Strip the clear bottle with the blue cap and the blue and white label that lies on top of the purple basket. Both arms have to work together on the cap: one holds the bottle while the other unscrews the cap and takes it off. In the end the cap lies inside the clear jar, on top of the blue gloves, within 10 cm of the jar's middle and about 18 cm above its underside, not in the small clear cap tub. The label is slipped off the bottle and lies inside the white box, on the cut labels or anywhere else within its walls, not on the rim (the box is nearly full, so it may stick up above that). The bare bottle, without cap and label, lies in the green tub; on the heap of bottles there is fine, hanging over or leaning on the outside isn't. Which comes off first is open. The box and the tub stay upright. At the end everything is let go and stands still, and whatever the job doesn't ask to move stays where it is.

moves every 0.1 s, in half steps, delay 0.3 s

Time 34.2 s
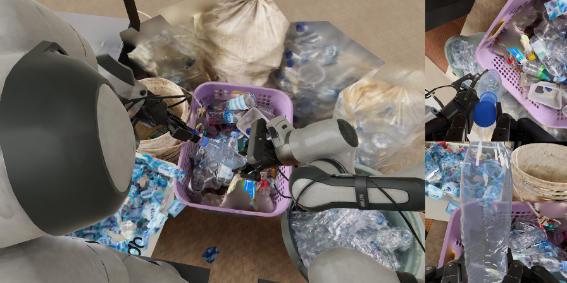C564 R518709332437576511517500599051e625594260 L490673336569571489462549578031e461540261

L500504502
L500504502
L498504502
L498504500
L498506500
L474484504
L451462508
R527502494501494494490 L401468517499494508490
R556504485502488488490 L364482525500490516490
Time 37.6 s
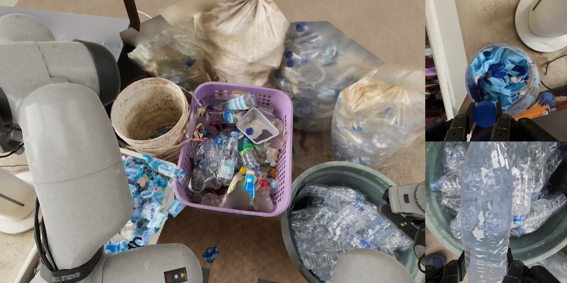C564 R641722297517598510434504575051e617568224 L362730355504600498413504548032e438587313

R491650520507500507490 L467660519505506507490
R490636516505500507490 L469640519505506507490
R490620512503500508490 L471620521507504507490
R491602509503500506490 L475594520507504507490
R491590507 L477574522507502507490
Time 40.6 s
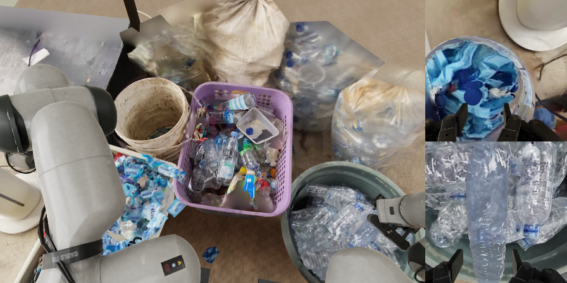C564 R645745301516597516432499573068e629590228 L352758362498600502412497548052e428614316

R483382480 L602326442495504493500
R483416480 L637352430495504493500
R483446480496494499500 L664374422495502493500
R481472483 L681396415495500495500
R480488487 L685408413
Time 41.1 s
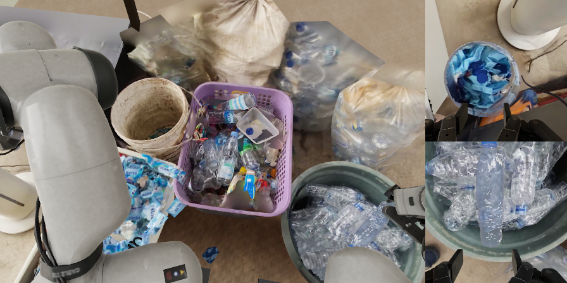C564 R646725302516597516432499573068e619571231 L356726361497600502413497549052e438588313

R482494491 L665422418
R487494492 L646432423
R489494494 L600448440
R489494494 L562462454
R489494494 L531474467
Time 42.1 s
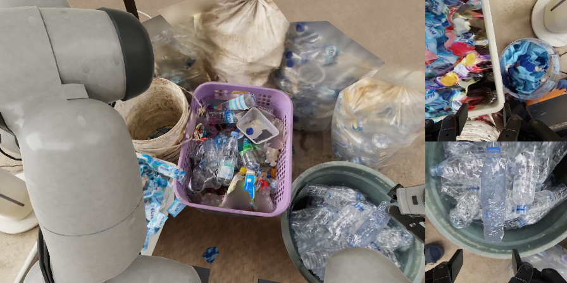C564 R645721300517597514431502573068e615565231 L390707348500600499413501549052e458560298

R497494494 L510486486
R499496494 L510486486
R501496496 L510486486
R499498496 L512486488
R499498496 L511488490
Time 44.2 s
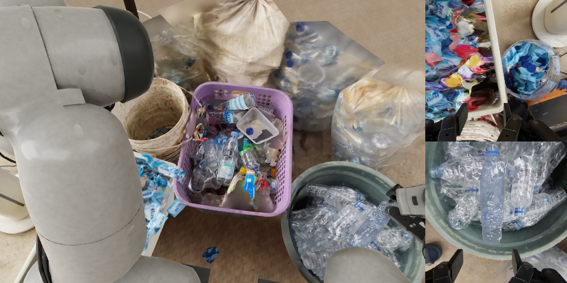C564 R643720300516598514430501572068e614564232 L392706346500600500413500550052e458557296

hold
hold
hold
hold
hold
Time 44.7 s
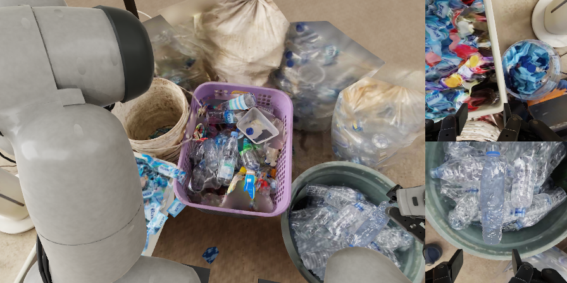C564 R643720299516598514430501572068e614564231 L392706346500600500413500550052e458557296

hold
hold
hold
hold
hold
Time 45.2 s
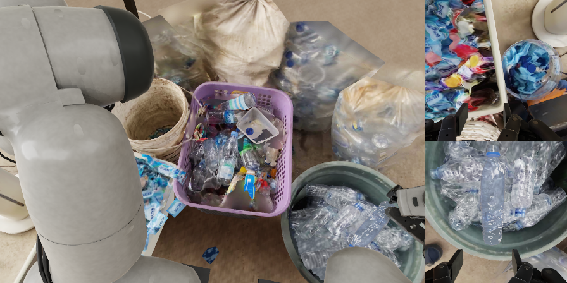C564 R643720299516598514430501572068e614564231 L392706346500600500413500550052e458557296

done
